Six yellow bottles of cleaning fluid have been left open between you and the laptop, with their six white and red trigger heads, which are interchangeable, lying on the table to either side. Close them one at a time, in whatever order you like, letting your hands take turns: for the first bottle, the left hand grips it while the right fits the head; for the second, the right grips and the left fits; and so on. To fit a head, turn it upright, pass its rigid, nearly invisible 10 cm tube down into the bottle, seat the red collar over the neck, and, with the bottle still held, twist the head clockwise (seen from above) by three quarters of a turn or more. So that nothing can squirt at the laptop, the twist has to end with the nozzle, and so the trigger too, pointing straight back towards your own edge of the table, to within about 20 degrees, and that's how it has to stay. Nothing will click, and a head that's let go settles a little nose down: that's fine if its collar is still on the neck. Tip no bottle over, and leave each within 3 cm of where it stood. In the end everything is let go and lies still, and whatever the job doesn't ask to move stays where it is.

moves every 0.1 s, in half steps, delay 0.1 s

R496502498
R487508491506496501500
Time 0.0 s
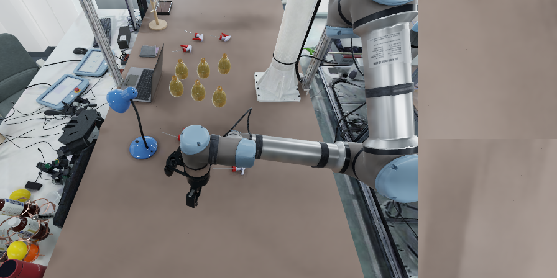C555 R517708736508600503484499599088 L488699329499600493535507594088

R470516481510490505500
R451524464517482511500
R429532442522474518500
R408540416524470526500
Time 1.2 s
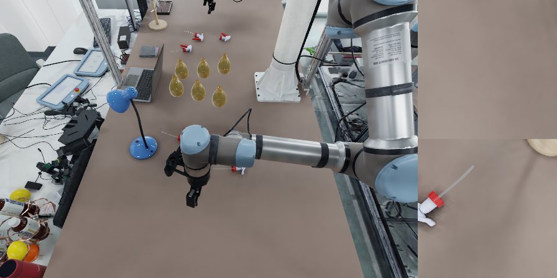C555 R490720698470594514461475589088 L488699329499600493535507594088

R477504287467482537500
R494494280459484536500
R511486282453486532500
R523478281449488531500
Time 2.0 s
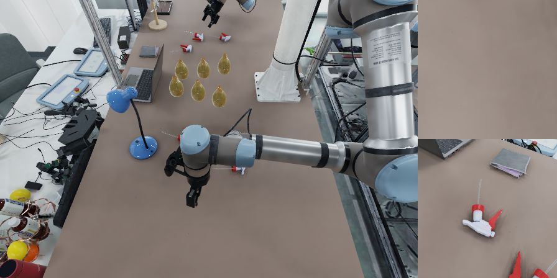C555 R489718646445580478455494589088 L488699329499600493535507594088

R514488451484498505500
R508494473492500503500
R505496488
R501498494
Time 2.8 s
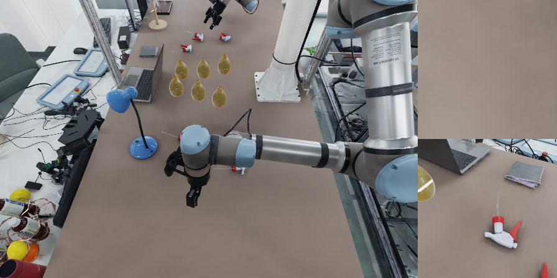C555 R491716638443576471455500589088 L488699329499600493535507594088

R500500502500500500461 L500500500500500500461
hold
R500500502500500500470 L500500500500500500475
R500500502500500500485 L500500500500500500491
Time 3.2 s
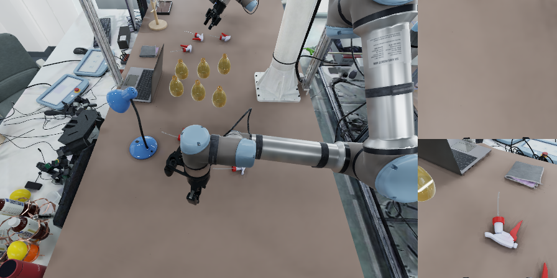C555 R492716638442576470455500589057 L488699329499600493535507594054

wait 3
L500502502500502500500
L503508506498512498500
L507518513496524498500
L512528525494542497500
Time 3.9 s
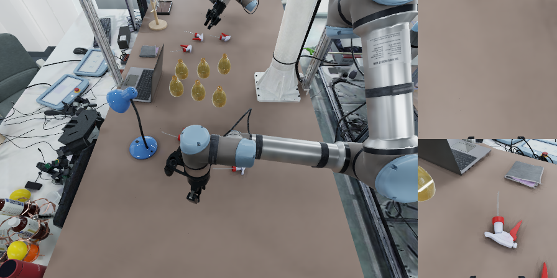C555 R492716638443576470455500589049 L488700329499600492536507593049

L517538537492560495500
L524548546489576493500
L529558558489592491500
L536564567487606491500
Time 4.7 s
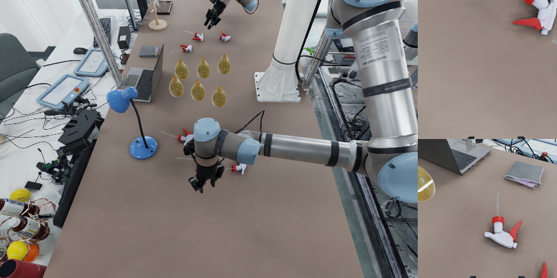C555 R492716638443576470455500589049 L496713342497599485591509540049

L566562605491648487500
L570558608493650487500
L574550610493650489500
L578544612495646488500
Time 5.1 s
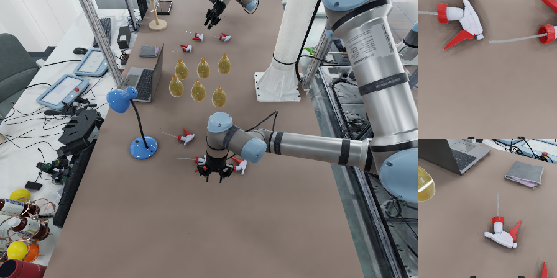C555 R492716638443576470455500589049 L502720353493598484599505487049

L580536611497642490500
L580528609499636492500
L580522605499628494500
L577516598501620494500
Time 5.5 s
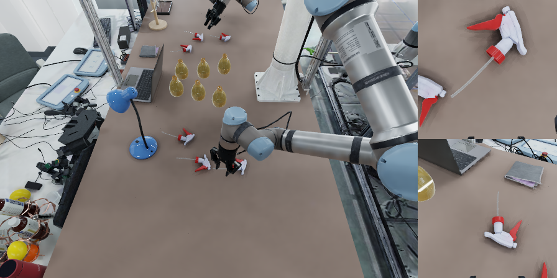C555 R492716638442576470455500589049 L512725367489599488574500433049

L572510590502608496500
L565506581504596496500
L556502567504580498500
L545500554504564500500
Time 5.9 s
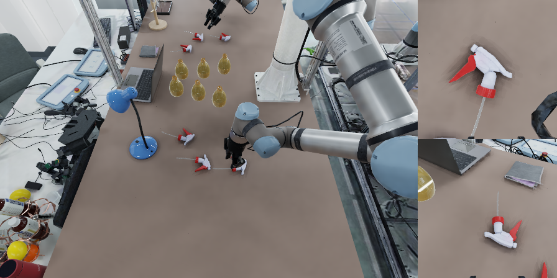C555 R492716638442576471455500589049 L520727378487599494536499407049

L534498539502546500500
L520498526502530500500
L511498515500516500500
L507498507500508500500
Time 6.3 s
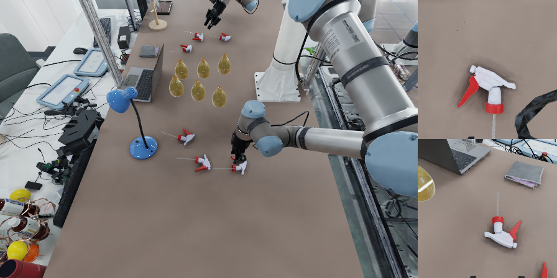C555 R492716638442576471455500589049 L525727383486599498515500401049

L502498504
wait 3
L498530496
L493596491500502500500
L491662487500504500500
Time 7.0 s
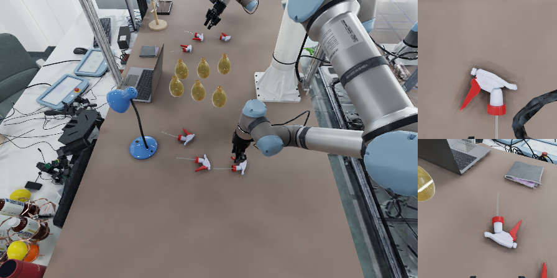C555 R492716638442576471455500589049 L525728384486599499512500401049

L491676489
L493642493
L498596496
L498554500
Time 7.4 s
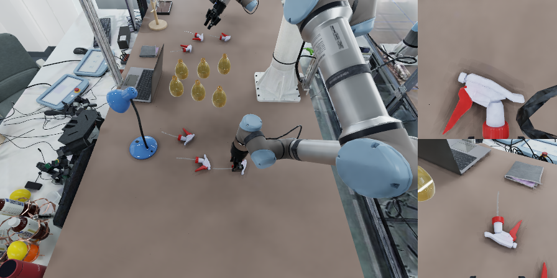C555 R492716638442576471455500589049 L524746382486599499511500401049

L498528500
L498514502
L498506502
hold
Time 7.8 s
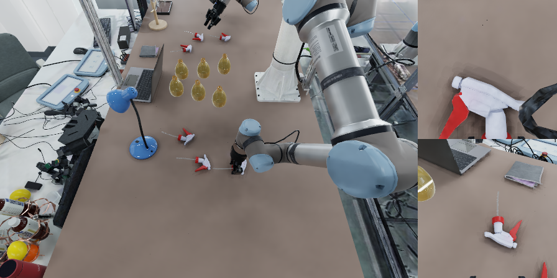C555 R492716638442576471455500589049 L524750382486599499511500401049

hold
hold
hold
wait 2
L500498500500502500467
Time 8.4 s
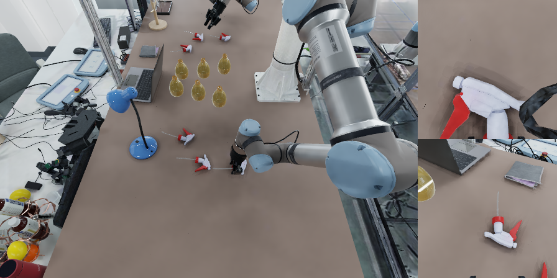C555 R492716638442576471455500589049 L524751382486599499511500401049

L500498500500502500467
L500498500500502500467
hold
L500500498500500500481
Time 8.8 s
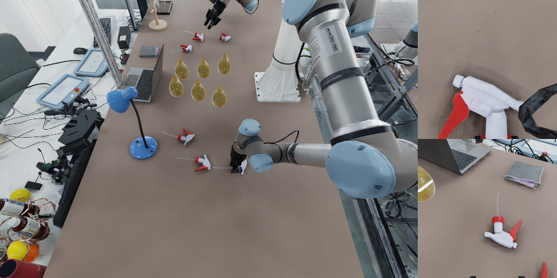C555 R492716638442576471455500589049 L524751382486599499510500401035

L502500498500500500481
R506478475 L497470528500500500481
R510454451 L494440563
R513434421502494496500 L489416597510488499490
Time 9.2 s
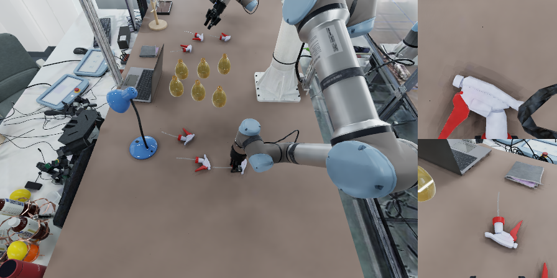C555 R492715637443576470454500589049 L524749383486599499510501400035

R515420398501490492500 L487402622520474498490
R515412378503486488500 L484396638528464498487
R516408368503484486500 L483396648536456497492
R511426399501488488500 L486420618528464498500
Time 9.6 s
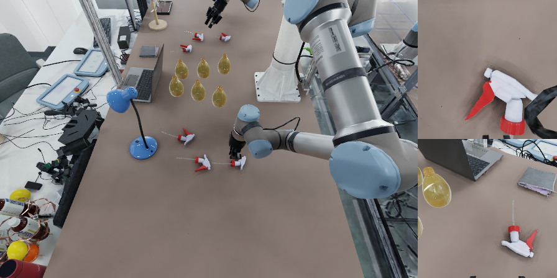C555 R494707626446578469451501587049 L523739396487599504518507402017

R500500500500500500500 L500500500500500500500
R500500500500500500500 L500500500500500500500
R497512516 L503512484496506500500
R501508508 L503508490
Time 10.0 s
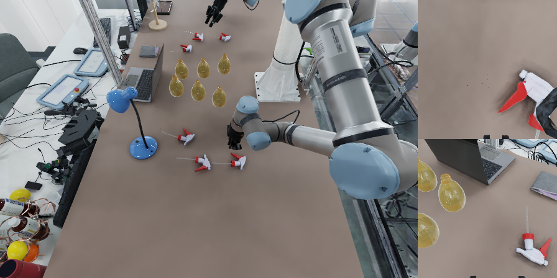C555 R494702619449580468449502586049 L522733403486599509525513404016

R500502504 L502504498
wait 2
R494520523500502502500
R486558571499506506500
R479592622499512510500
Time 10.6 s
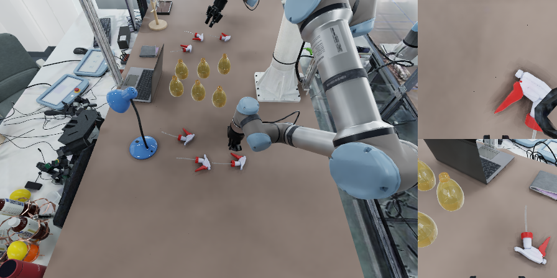C555 R494703620448579468449502586049 L522734402487599509525512404016

R480598636499512510500
R486578612499510508500
R493550577499506506500
R498526544
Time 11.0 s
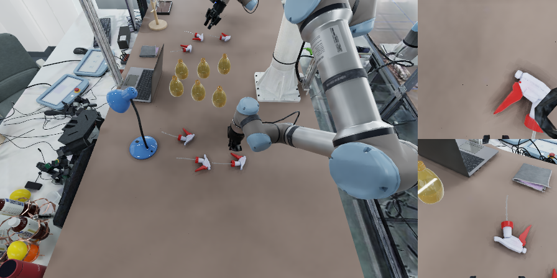C555 R492714634444577470453501588049 L522734402487599509525512404016

R498512524
R499506512
R499504506
hold
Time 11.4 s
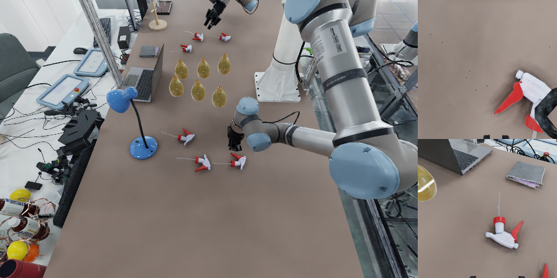C555 R492716638443576470454500589049 L522734403487599509525512404016

hold
hold
L503494492498502500533
L507488483496506500533
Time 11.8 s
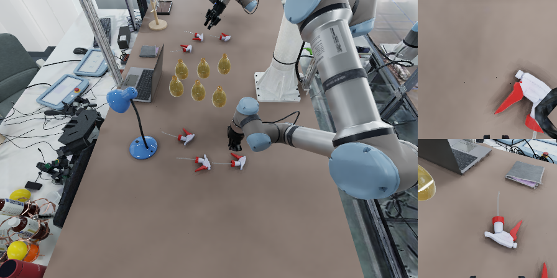C555 R491716638443576470454500589049 L522734403487599509525512404016

L508484475494508501533
L511482469492510501533
L511480467490512501520
L513480465490512501500
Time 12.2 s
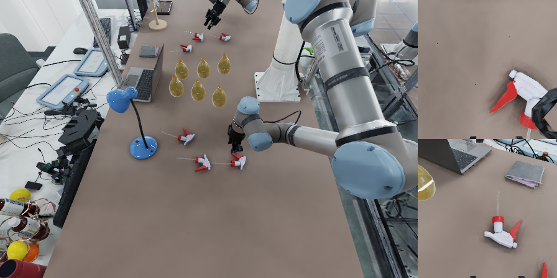C555 R491717638443576470454500589049 L523733401487599508522510403047

L513480467490512501500
L511482469492512501500
L510484473492510501500
L511484471492510501500
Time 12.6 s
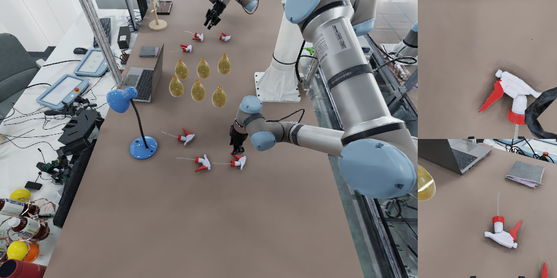C555 R491716638443576470454500589049 L524731397487599505517507402049

L511482469492510501500
L511484471494510501500
L510486475494508501500
L508490479496508500500
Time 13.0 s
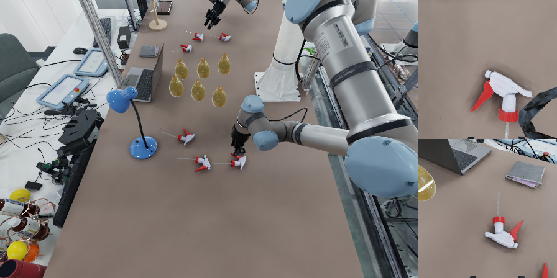C555 R491716638443576470454500589049 L525729394487599502513504401049

L507490483496506500500
L505492488496504498500
L505492490
L503494490496502498500
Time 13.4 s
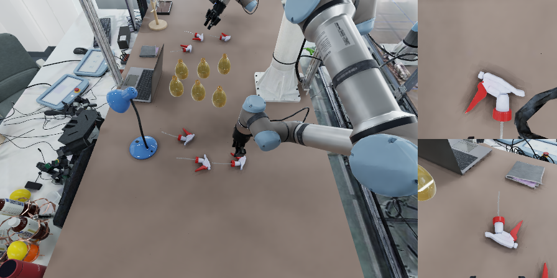C555 R491716638443576470454500589049 L526728392486599501510502401049

L507492483496506500500
L508488477494508501500
L508488479496508500500
L507492485496506500500
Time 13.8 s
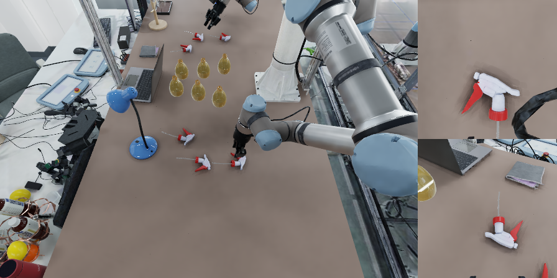C555 R491716638443576470454500589049 L526727391487599500508501400049

L505494492
L503496494
L502498496
L502500496
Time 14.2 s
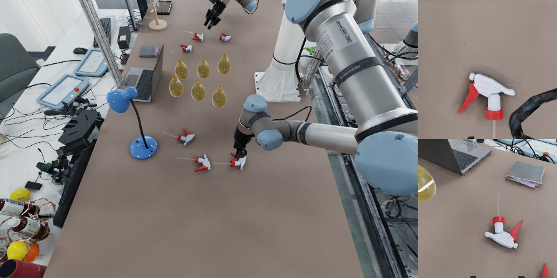C555 R491716638443576470454500589049 L527726389486599499506500400049

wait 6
L496532498
L492600497
L488668497500500498500
L488684499
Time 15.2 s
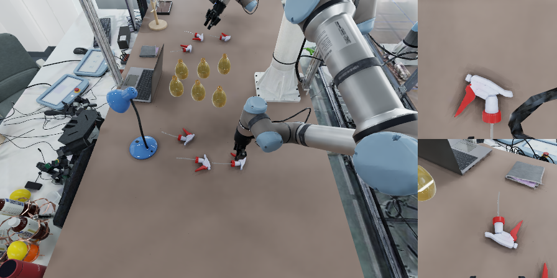C555 R491716638443576470454500589049 L527732388487599498506499400049

L490648501
L494598503
L496554504
L498528504
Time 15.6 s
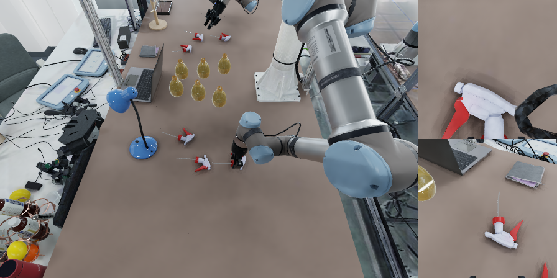C555 R491716638443576470454500589049 L526748388487599498506499400049

L498514504
L498506504
hold
hold
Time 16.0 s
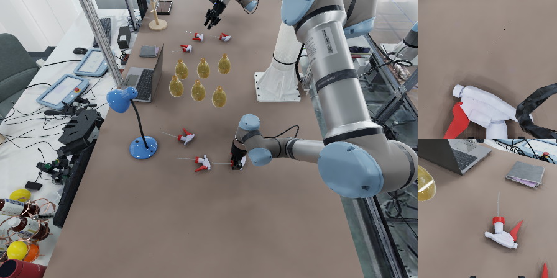C555 R491716638443576470454500589049 L526751388488599498506499400049

L500494500
L500494500
L500494500
L500496498
L502498496
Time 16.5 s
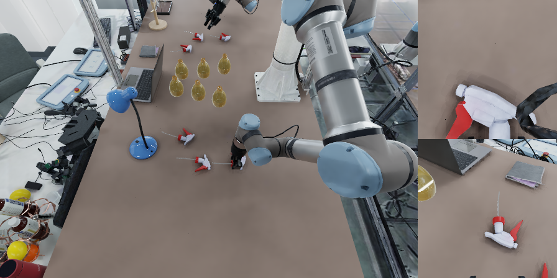C555 R491716638443576470454500589049 L525751389487599499506499400049

L502500496
hold
hold
hold
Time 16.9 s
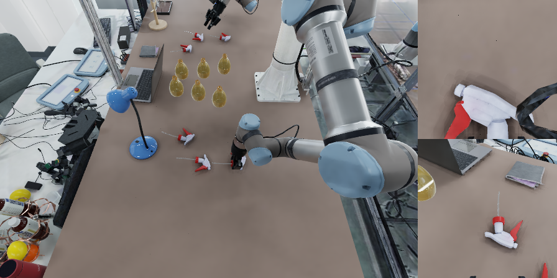C555 R491716638443576470454500589049 L526751388487599498506499400049

hold
hold
L500500500500500500467
L500500500500500500467
L500500500500500500467
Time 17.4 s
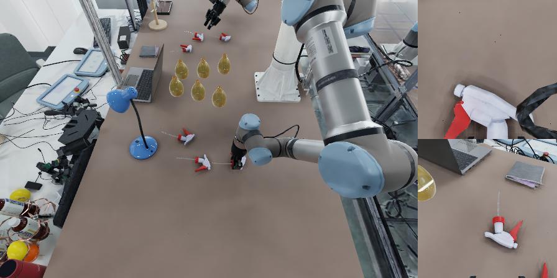C555 R491716638443576470454500589049 L526751388487599498506499400049

hold
L500500500500500500480
L500500500500500500481
R510478479 L499468530500500500481
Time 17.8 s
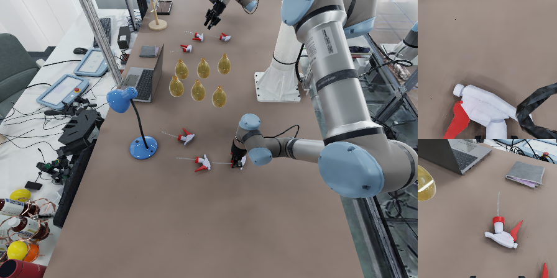C555 R491716638443576470454500589049 L526751389487599498506499400035

R518456456 L499438560500500500481
R526434427501498494500 L500414594510488495490
R530422407503498488500 L500398616517476490490
R532416391502496482500 L500394631527464486490
R534412381504494478500 L499392643532456481490
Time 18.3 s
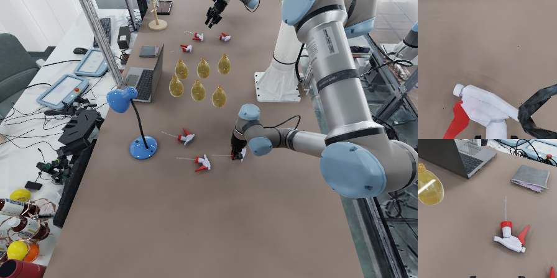C555 R494709629445578471454501589049 L526741400490599502512503401035

R533410373504492478500 L499392647534452479490
R533406371504492478500 L499392651536450479490
R533406369504492478500 L499394651536448479490
R532406367502492476500 L500394653538448479490
